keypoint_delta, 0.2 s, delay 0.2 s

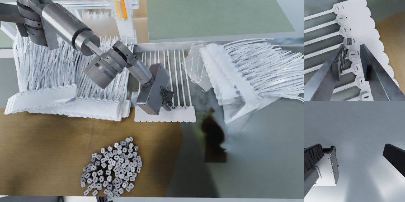R 42 446 -540, 1 100 1, 33 0 -94, 96. L 64 524 218, 48 87 -16, -31 0 -95, 22. Camera 556, -1 91 42, 100 1 0

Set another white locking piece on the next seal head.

L488494464498502505492504497
